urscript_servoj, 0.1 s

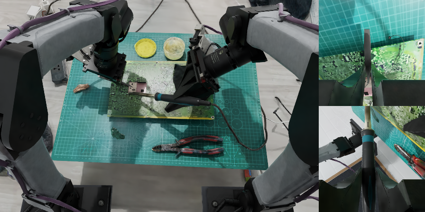R joints 8 106 72 -65 -56 3, 247 -52 132, -20 81 -56, -9 -58 -81, 21. L joints -18 112 80 -60 -14 -93, 333 126 43, 4 24 -97, 97 -26 -2, 8. Camera 23 -8 631, 36 1 -93, 1 -100 -1
servoj([0.1409, 1.8421, 1.2584, -1.1270, -0.9740, 0.0552]) # right
rq_move(193) # right
servoj([-0.3182, 1.9491, 1.3876, -1.0484, -0.2392, -1.6279]) # left
rq_move(232) # left

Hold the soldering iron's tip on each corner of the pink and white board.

servoj([0.1429, 1.8433, 1.2693, -1.1294, -1.0008, 0.0166]) # right
rq_move(255) # right
rq_move(255) # left
